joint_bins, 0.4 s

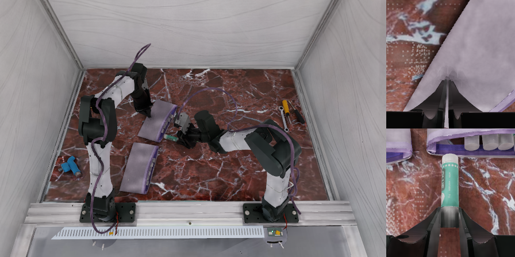R joints 41 107 49 25 -24 -15, 298 47 39, 29 82 -50, 94 -34 0, 18. L joints -12 128 102 -53 6 -23, 432 190 35, 18 -15 -97, 18 -97 18, 0. Camera -174 -3 941, 50 -1 -86, 0 -100 1

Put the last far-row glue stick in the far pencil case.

131 134 140 130 140 130 9 128 128 128 128 128 128 0
